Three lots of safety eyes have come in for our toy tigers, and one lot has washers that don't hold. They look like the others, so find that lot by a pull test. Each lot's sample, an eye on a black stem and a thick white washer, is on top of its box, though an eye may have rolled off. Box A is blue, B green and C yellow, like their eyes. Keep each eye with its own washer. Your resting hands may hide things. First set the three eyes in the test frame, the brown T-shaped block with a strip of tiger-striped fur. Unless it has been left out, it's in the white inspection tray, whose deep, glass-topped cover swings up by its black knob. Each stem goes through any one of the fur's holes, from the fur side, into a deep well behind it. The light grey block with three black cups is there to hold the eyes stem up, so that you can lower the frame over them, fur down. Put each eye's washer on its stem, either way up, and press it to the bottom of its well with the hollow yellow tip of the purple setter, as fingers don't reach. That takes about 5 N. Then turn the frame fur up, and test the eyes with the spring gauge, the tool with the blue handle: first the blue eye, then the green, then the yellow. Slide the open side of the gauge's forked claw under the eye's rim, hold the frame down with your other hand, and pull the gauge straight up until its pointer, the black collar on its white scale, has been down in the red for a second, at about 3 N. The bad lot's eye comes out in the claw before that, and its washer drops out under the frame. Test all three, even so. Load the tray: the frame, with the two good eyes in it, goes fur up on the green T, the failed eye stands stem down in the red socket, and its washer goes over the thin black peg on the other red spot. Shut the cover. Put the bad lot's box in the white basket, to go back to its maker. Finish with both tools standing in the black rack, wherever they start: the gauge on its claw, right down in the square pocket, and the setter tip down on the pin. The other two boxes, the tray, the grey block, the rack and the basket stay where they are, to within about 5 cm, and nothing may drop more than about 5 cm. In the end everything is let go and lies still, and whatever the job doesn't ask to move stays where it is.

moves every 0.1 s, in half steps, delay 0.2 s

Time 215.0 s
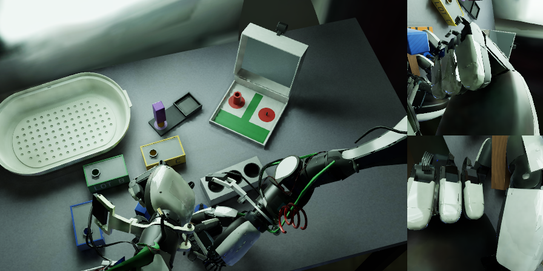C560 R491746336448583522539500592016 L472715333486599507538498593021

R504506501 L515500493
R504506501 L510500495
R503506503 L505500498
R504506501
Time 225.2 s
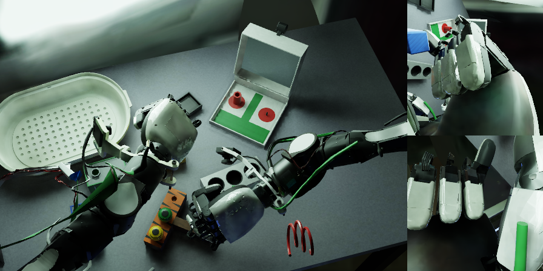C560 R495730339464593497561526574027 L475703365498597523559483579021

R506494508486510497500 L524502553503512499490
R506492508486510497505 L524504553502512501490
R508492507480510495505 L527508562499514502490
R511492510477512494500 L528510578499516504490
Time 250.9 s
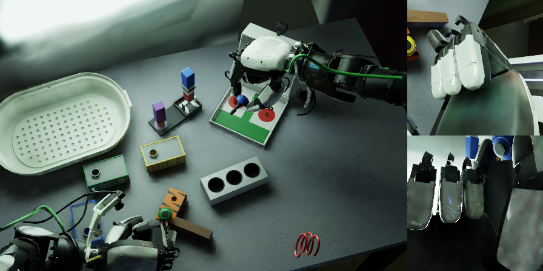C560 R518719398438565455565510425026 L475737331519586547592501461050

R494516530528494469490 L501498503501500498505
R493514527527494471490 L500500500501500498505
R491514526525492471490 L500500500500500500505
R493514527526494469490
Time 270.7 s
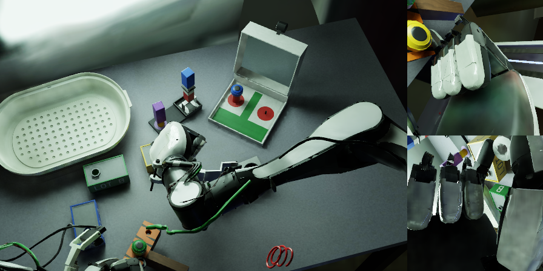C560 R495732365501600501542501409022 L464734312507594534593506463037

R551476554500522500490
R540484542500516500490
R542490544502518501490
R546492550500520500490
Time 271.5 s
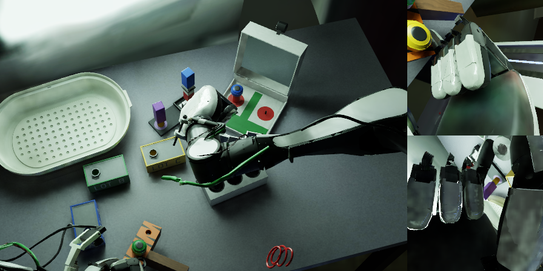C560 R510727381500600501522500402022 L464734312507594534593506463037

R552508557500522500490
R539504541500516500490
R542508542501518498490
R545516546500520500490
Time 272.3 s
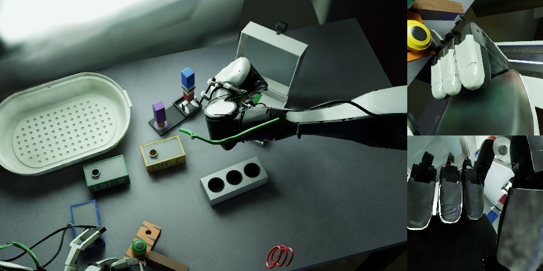C560 R525731398501600501498501400022 L464734312507594534593506463037

R535522538500516500490
R533518533501514498490
R524514523500510500490
R512518513
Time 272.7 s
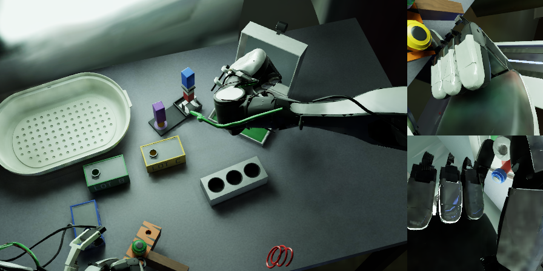C560 R531734405501600501489501401022 L464734312507594534593506463037

R506520506
R503522503
R503520503499502497490
R501518503
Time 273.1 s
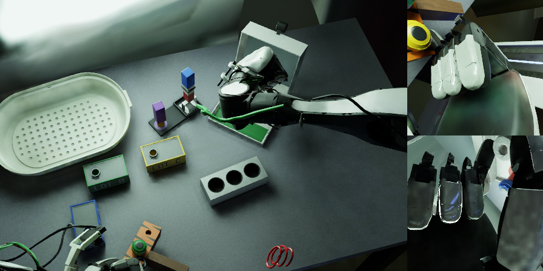C560 R533737407500600501487501401022 L464734312507594534593506463037

R502516501
R502518501
R502514501500502500490
R500508500
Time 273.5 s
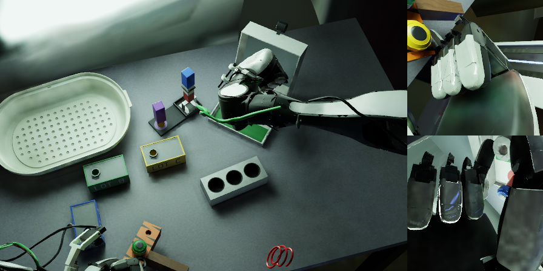C560 R534740408501600500486501401022 L464734312507594534593506463037

hold
hold
hold
hold
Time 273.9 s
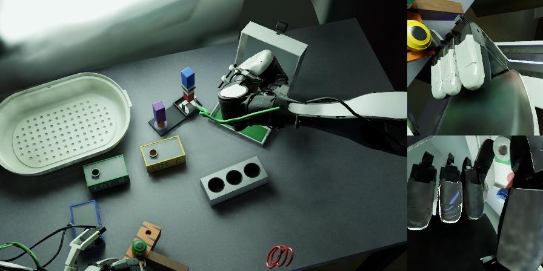C560 R534740408501600501485501401022 L464734312507594534593506463037

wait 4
R502504501
R502508501
R500512500
R498514499
R498510499
R498510499
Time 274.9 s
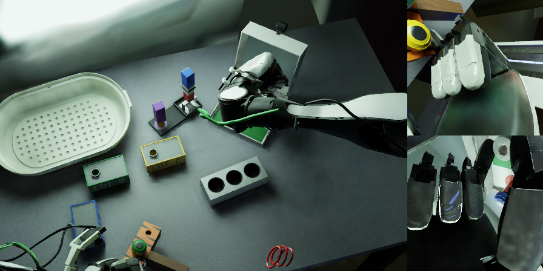C560 R534743408501600500484500401022 L464734312507594534593506463037

R498512499
R500510500500498500490
R498512499
R499512502
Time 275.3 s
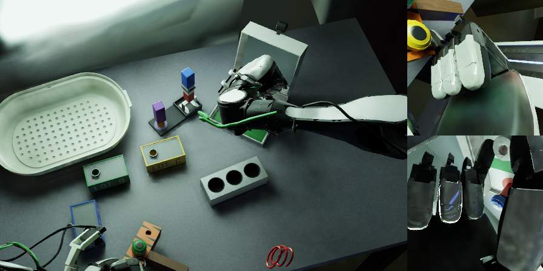C560 R534745408501600500484500401022 L464734312507594534593506463037

R499510502
R500504500
hold
hold
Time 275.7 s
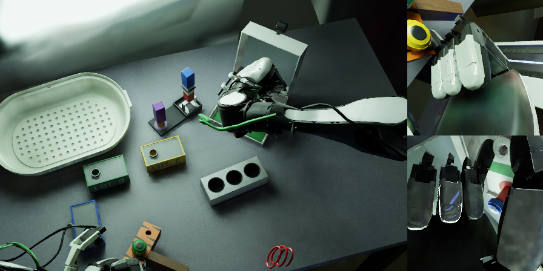C560 R534746408501600500485500401022 L464734312507594534593506463037

hold
R500500500500498500517
R500500500500498500517
R499500502500500500513
R500500500500500500507
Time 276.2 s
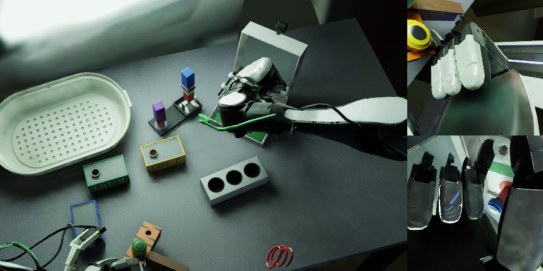C560 R534746408501600500485500401025 L464734312507594534593506463037

R500500500500500500506
R500500500500500500505
hold
R500482500 L516496521505496504490
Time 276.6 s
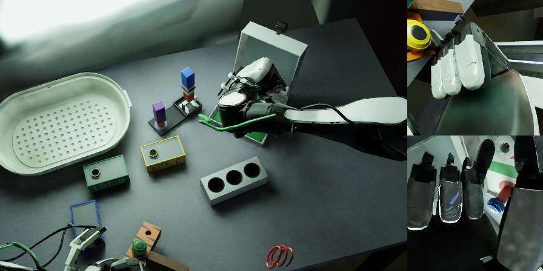C560 R534746408501600500485500401028 L464734312507594534593506463037

R500464500 L532490541508490507490
R500454500499498502500 L546484556512484508490
R503452503501496503500 L547482559514484509490
R508456501501494503500 L546482561514482509490
R508472501 L529488538508490507490
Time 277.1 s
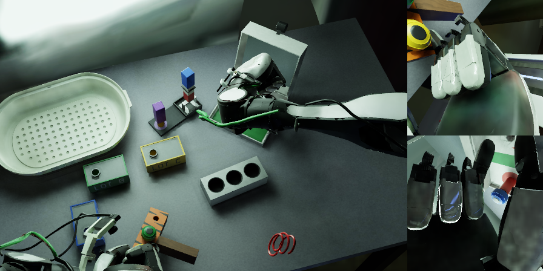C560 R533740407500600500487500401028 L472732321499592540595513472037

R508480501502490505500 L531490538507488505490
R506482500504482508500 L536490549507484505490
R509480499503476510500 L548484562509480503490
R510486501502486507500 L537490539508490503490
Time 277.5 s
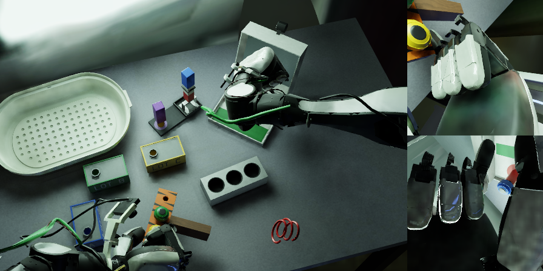C560 R533735407497600501495501400028 L477729330491590544597519483037

R514484503504486508505 L538494537506490500490
R512480502506482508505 L543494547504484501490
R511476500506476508500 L548490563508478501490
R512482502504486506500 L540492542506490500490
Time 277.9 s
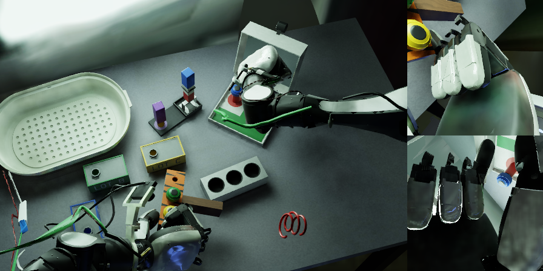C560 R534733406491600502508503400029 L483728339485588545598520495037

R513482500504486506500 L541496535503488499490
R513478500506482508500 L542494549504482499490
R513474498505478510500 L550492564506478500490
R516482502504486506500 L541496540503488499490
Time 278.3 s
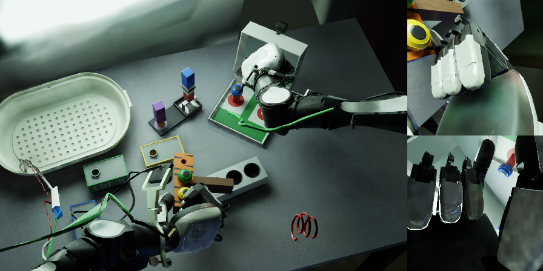C560 R535729406486599504520507402029 L490726348479586546598520507037

R516480502505486504500 L543496541505488498490
R515476501506482506500 L543498551503480497490
R511472498506476508500 L550498562501474496490
R520468503508476507505 L559500561501474496490
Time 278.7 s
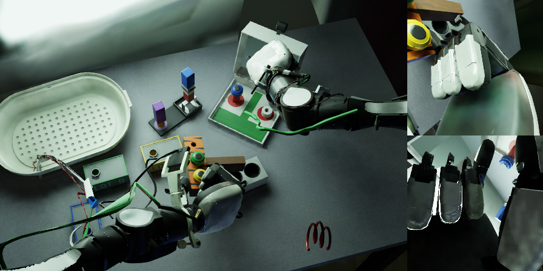C560 R536725406480598505531511406029 L497725356476586545597517519037

R521464505509474505505 L561500562504474495490
R519468507509476503505 L556498558509480499490
R518466510509474503505 L556492564514480503490
R519462513509472503505 L555496566508470496490
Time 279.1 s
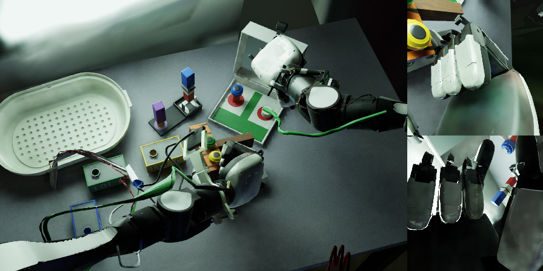C560 R538719406475597506547517413030 L507726366472588539593515535037

R519468513508478501505 L547498548506476496490
R520466522509476499505 L549498549506476496490
R513458530509468499505 L550498556506470496490
R512454544508462494505 L551498565508462496490
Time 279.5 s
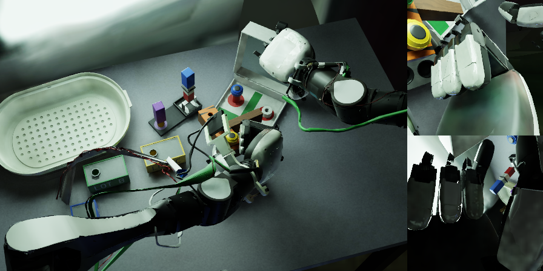C560 R540714408473596506561522424031 L514727376468588535585511551037

R517454561510464491505 L558498559510462495490
R513462572504470489505 L554500546510468497490
R504470573500474487505 L547498542509472499490
R503476571503478480505 L537496534509476499490
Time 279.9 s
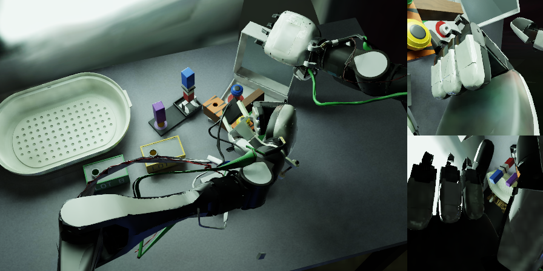C560 R541706417474597503578523442032 L521728387462588529569506572037

R494480572500482477506 L528498529509476499490
R486484571492488480505 L526502524509474499490
R482484570492490480505 L520504522510476501490
R482488546496492488500 L518498515508484503490
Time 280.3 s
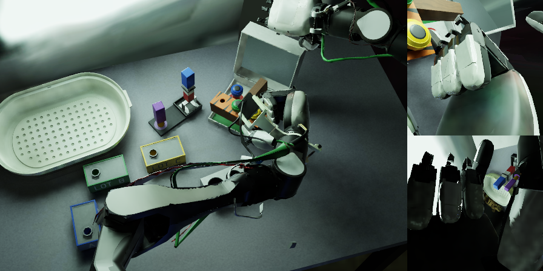C560 R542702430487599498586511450034 L526729392460588525556503583037

R481506529494496492505 L515512512506492502490
R486518523492500493500 L511524510504494501490
R488518523494500494500 L507528511
R491510514 L504524506
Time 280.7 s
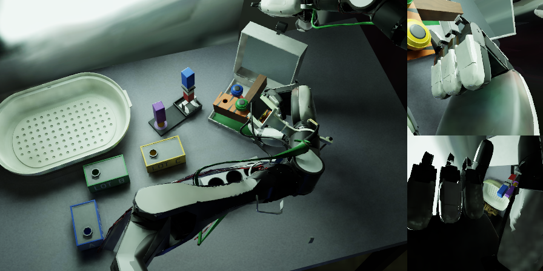C560 R541702438493600494587503452035 L528732395458587524550500587037

R490506503 L505514504
R496502501 L503508503
L502508505
L501508504
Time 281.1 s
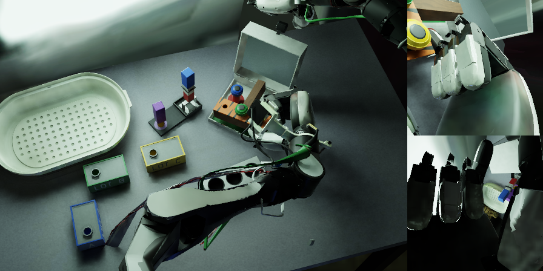C560 R539703440495600493588501452035 L529738395457587523549501587037

L501508503
L501508503
L501502503
L501496504
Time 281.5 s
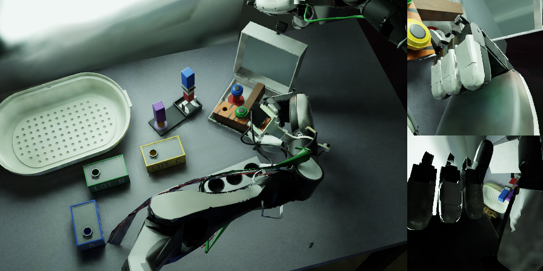C560 R540703440495600493588501452035 L529740395457587523549501587037

L501492504
L501492504
L501492503
L501490503
L501494503
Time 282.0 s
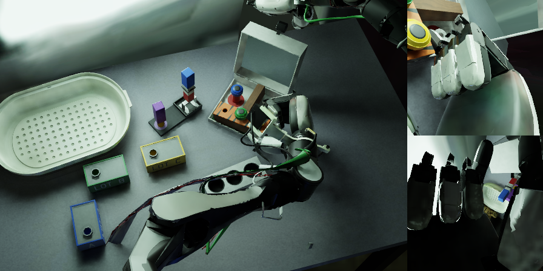C560 R539703440495600493588501452035 L529741395457587524549501587037

L501494503
L501496503
hold
hold
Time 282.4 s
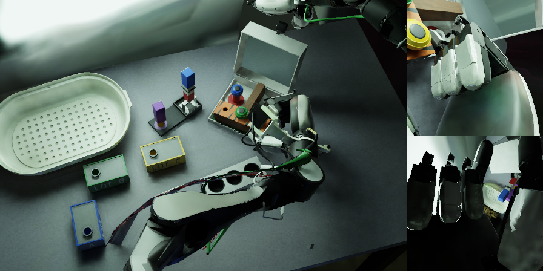C560 R539703440495600493588501452035 L529740395457587524549500587037

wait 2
L495500502506500513490
L494500504513500524490
L498504499509500518490
L506508496502500507490
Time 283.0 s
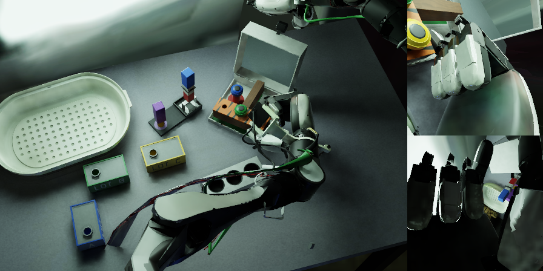C560 R539703440495600493588501452035 L527739397450582528548500587037

L503502497
hold
hold
hold
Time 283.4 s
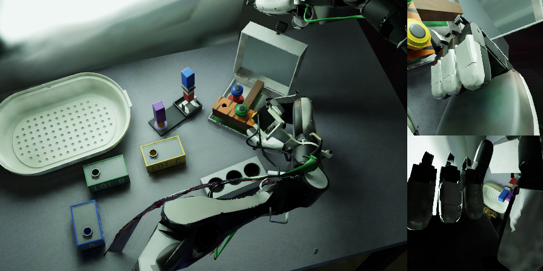C560 R539703440495600493588501452035 L528740396447580529548500587037

hold
L500506500
L502512501501500504490
L501516498
L503518497
L505518498
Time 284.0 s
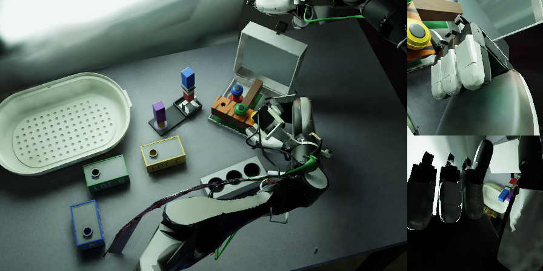C560 R539703440495600493588501452035 L528741396445579529548501588037

L503516499
L501516498
L501518496
L501512498
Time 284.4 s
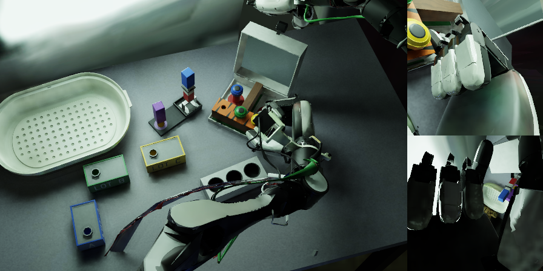C560 R539703440495600493588501452035 L528743396446579529548501588037

L503506499
L503504499
hold
hold
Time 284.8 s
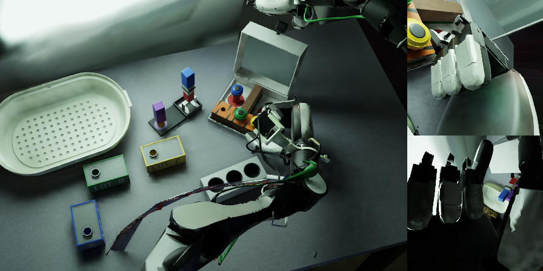C560 R539703440495600493588501452035 L528745396446579529548501588037

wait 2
L501502498498500499518
L501502498498500499518
L501502498500500500515
L499504497499498497509
L499506497498498499507
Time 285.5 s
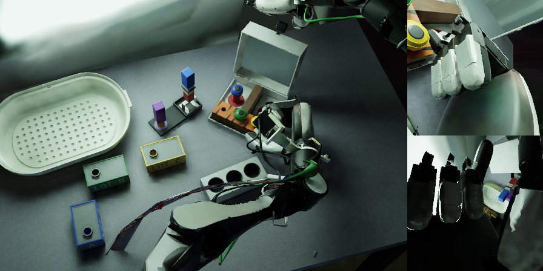C560 R539703440495600493588501452035 L528744396445578530549501587042

L501504498498500499505
L501502498500500500505
L501502498500500500505
R500506500 L498484499
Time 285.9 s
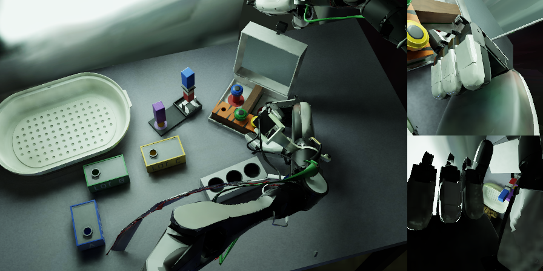C560 R539703440495600493588501452035 L528744396445578529548501588044

R500512500 L498466499
R499524497 L496446499499502497500
R498530499 L489430500499504497500
R499536497498502499500 L469448491494516494505
R496536499 L454470480489526490505
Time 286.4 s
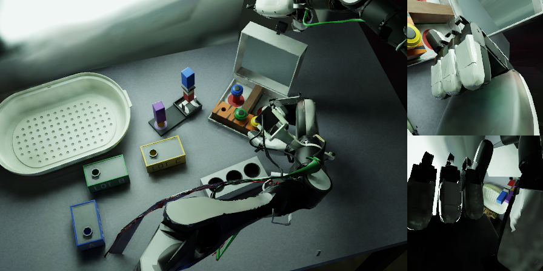C560 R540707440496600493588500452035 L529736395446579530551502586045

R498522499 L430488469484530490507
R498508499 L417490464482530491507
L411488462484528492508
L412488461486524493507
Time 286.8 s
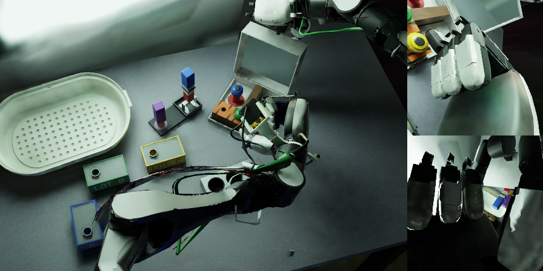C560 R540712440496600492587500452035 L522732390458585532567505574047

L424488469489520496506
L427490468489516496508
L426490463487516493507
L425490459488518492507
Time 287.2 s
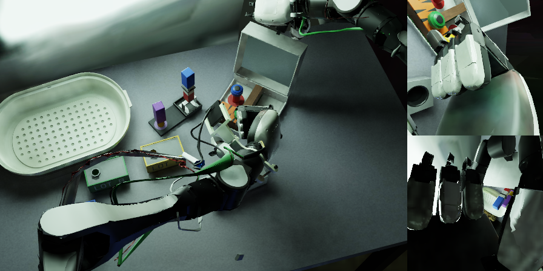C560 R540712440496600492587500451035 L509730383466589530578509562049

L417492458490514492508
L413492459489512494507
L417492460491512497507
L445494474494506498506
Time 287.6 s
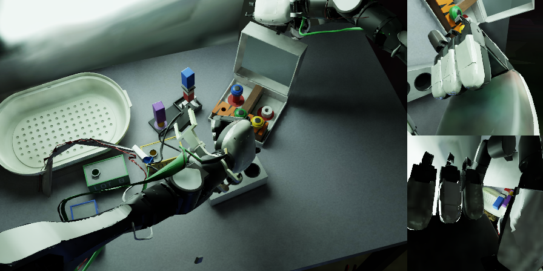C560 R540712440496600492587500451035 L497729375476594525585508552053

L446498473495504496508
L442500465494508494507
L434504453488508487506
L419504452486502486508
